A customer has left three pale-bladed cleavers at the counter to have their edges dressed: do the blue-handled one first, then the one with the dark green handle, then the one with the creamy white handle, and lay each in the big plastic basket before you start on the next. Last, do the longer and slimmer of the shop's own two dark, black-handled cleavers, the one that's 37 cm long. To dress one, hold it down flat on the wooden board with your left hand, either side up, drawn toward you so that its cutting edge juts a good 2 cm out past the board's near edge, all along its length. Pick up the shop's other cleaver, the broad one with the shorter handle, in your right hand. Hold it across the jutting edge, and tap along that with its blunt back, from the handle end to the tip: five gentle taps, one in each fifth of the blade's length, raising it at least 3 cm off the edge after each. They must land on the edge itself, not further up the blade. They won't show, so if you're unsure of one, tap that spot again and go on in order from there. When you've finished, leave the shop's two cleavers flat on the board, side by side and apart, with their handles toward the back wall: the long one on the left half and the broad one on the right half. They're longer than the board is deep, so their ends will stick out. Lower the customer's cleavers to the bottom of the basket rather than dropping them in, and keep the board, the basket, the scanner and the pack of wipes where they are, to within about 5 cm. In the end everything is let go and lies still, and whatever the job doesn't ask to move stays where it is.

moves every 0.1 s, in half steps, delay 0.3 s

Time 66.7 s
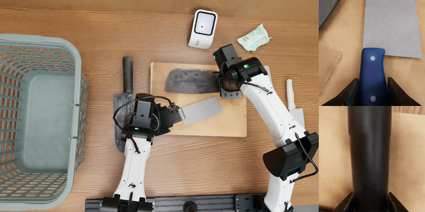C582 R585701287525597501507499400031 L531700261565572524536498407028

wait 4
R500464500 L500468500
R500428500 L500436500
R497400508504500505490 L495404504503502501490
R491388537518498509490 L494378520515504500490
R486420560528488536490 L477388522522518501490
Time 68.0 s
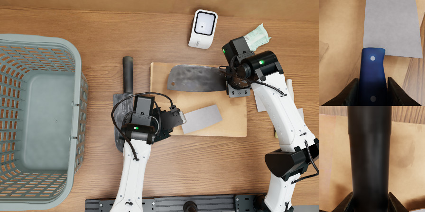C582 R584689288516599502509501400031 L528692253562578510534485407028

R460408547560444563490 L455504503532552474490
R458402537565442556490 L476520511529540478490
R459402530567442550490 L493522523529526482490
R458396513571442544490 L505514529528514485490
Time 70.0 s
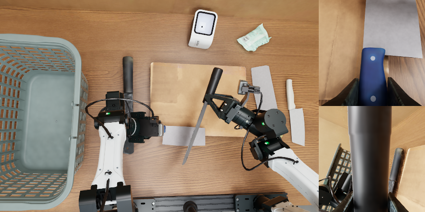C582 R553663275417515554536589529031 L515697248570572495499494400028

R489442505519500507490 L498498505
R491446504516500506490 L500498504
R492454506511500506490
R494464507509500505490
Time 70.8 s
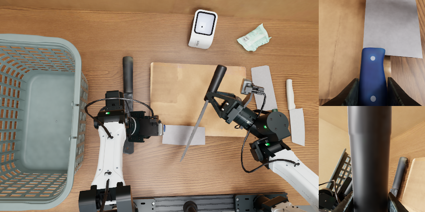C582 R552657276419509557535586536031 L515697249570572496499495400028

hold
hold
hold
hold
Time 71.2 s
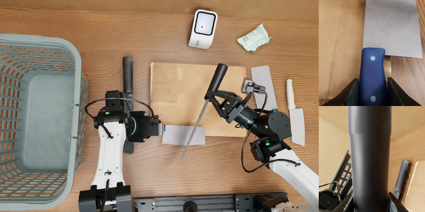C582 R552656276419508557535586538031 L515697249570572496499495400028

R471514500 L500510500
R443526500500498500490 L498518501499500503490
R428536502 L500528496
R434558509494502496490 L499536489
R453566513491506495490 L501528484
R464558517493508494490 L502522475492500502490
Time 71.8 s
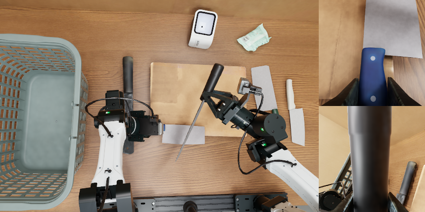C582 R546653275417504556532585542031 L515698250570572496499496400028

R476570515494508496490 L501520473490500502490
R484586514494506496490 L501520473490500502490
R501612511491506495490 L501516473490500502490
R512628508488504492490 L501512473490500502490
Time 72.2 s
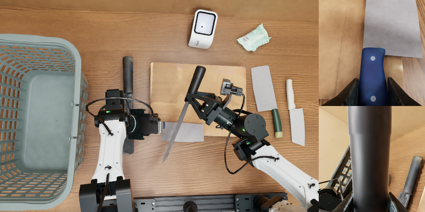C582 R536658275417504555532585542031 L515700251569572498499498400028

R525630502488504492490 L499512474491500504490
R533636496484504490490 L498512477493500503490
R530612493482502491490 L499512478493500503490
R525584493482502491490 L498512477493500503490
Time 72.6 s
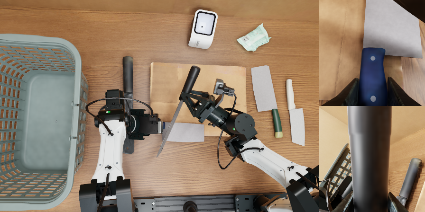C582 R534666277417500556531584546031 L515700251570571498499498400028

R512506492488502492490 L498512477493500503490
R503452492490502492490 L500512476493500503490
R523412492495502494490 L499512478494500505490
R542372496510502502490 L495512485494500507490
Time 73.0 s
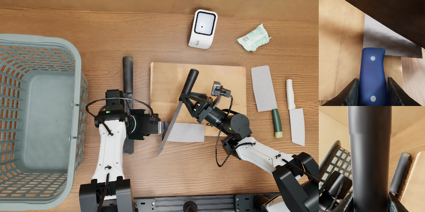C582 R536675277418503557532585542031 L515700251570571498499498400028

R540440497512500503490 L492512488494500507490
R536532501507500501490 L492512488495500509490
R527610501495500494490 L492512488495500509490
R526660495483498488490 L491512491497500508490
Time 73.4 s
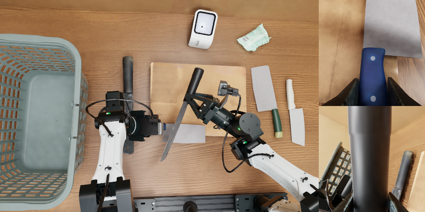C582 R539662275418507557534586538031 L516700250571570498500497400028

R531668490480498485490 L492512493497500508490
R537646489483500488490 L492510493496502506490
R531602490486500489490 L493510494496502506490
R521574488487500491490 L493510494496502506490
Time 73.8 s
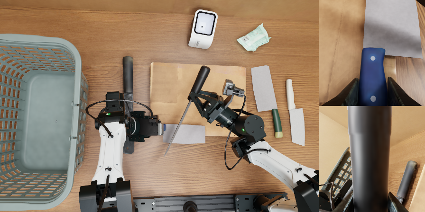C582 R541666277418500557531584544031 L516700249571570498500497400028

R510510489490500489490 L493510494498502505490
R503458488490500489490 L493510494498502505490
R523418487496500491490 L495510494498502505490
R544376495512502501490 L495510494498502505490
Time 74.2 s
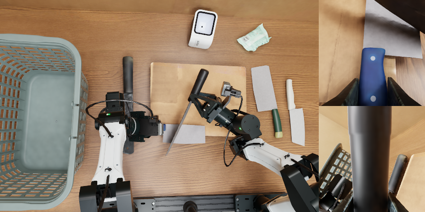C582 R543674277418502557531586541031 L516700249571570498500497400028

R540448497512500501490 L493510494498502505490
R536540501 L493508494498502505490
R526614499495498494490 L495508494498502505490
R525656493484498490490 L495510494498502505490
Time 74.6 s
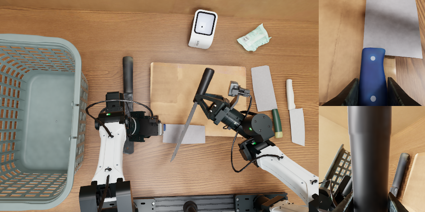C582 R546661275418506557533586539031 L516700249571570498500497400028

R530664488479498488490 L493510494496502506490
R536644488482500489490 L493508494498500505490
R529602487485500492490 L493508494498500505490
R520574486485500492490 L493510494498502505490
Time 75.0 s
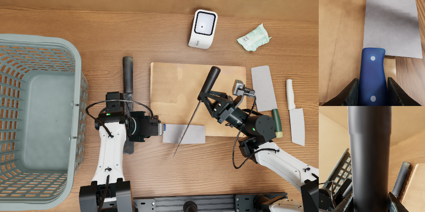C582 R549666277418500557531584545031 L516700249571570498500497400028

R511514486488500488490 L496508495
R503460488488502488490 L496508495
R521416488498502492490 L496508495
R542376496513502500490 L494508496
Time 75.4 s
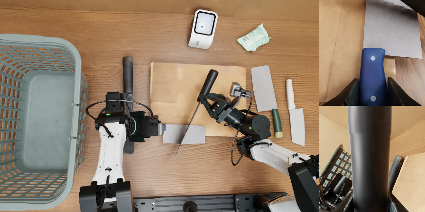C582 R551674276417502556530586541031 L516700249571570498500497400028

R539456499511500499490 L494508496
R537548503 L494508496
R525616497493498494490 L494508496
R524656491481498491490 L494508496
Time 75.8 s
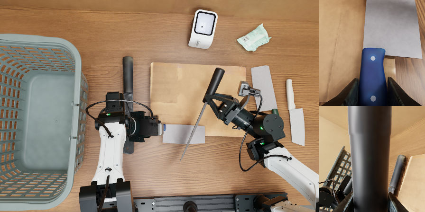C582 R554660275418505557533586539031 L516700249571570498500497400028

R529660487478500490490 L494508496
R535640486481500491490 L494508496
R529602487483500492490 L494508496
R519576484483500492490 L494508496
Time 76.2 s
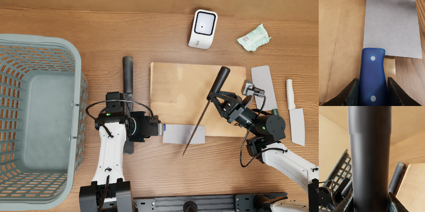C582 R557667277418500557531584545031 L516700249571570498500497400028

R508510483489500490490 L494508496
R500456485489502490490 L496508495
R518414487497502493490 L496508495
R540380495513502499490 L494508496
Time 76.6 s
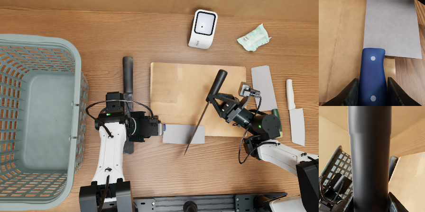C582 R559675277417503556531586541031 L516700249571570498500497400028

R538462500511500499490 L494508496
R534554502 L494508496
R525620497491498495490 L494508496
R522660490477498493490 L494508496
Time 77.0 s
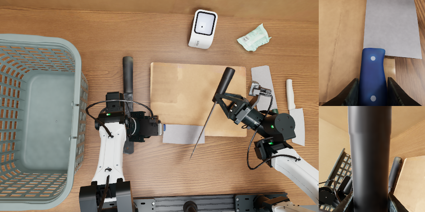C582 R561660276418505557533586540031 L516700249571570498500496400028

R528656485476498491490 L496508495
R533636485481500493490 L496508495
R527598483484500494490 L494508496
R518576481482500495490 L494508496
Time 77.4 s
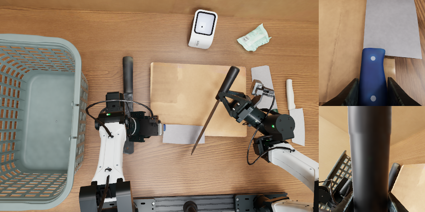C582 R564667277418500557532583545031 L516700249571570498500496400028

R507516481487500491490 L494508496
R499464483489502490490 L496508495
R500428485495502494490 L496508495
R505398491510502498490 L494508496
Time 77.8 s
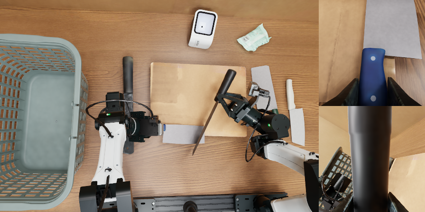C582 R566674277417502556531585542031 L516700249571571498500496400028

R520428486505500497490 L494508496
R537460476 L494508496
R572490451 L496508495
R605508432 L496508495
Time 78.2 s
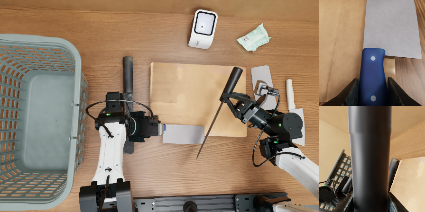C582 R567662276418506557533586539031 L516700249571571498500496400028

R600536416494498496490 L494508496
R575554415490492498490 L494508496
R534554436488488499490 L496508495
R511548457488488499490 L497508497
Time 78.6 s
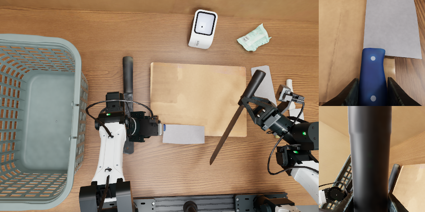C582 R580653270421503561535584541031 L516700249571571498500496400028

R499540474489492501490 L495508498
R501540479489496501490 L495508498
R503540483487498501490 L495508498
R504540485488498499490 L497508497
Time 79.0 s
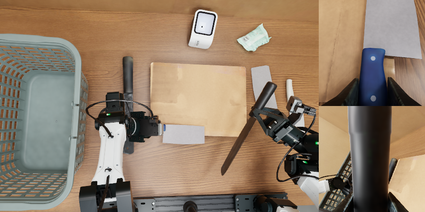C582 R586655263419504558534584542031 L516700249571571498500496400028

R504532489491498500490 L497508497
R502522495493500499490 L497508497
R501516497 L495508498
R500512500 L495508498
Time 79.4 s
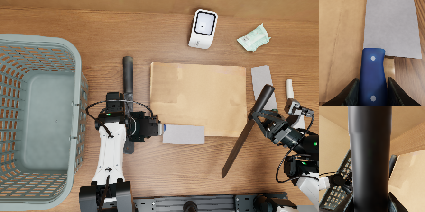C582 R586657261418505557534585541031 L516700249571571497500496400028

R500508500 L495508498
R501506502 L495508498
R501506502 L497508497
R501504502 L497508497
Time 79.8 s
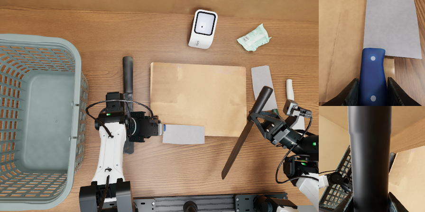C582 R586659261418506557534585540031 L516700249571571497500496400028

L497508497
L495508498
L495508498
L495508498
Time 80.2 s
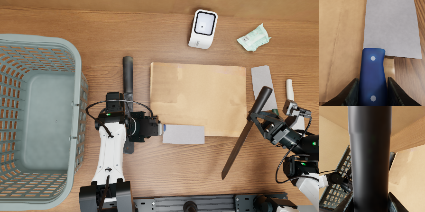C582 R586659261418507557534585539031 L516700249571571497500496400028

L495508498
L496472500
L496436502
L499438522505500502490
L505442557521498497490
R508502523492508502490 L513454584527498492490
R518506543484514503490 L519460597523496487490
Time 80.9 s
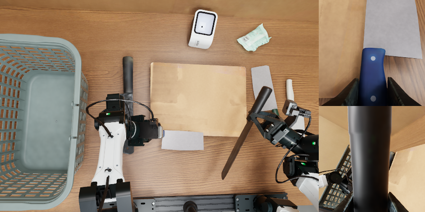C582 R586659261418507557534586539031 L514699243567573488500485401028

R536510587469530505490 L525466596519496484490
R553502623463544506490 L530468588516494482490
R568506642453556504490 L528472566516494482490
R579516646446564503490 L526476552516494482490
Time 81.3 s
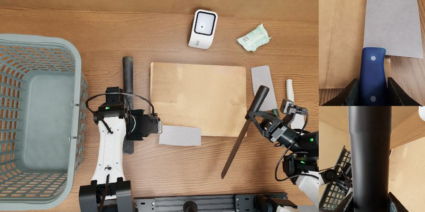C582 R587664263420512558534589529031 L512699250564577490498488401028

R580524635443568500490 L524478542516494482490
R579528627442568498490 L524482537513496481490
R559526603441564496490 L522490529509496482490
R539524588443560496490 L520496524509496482490
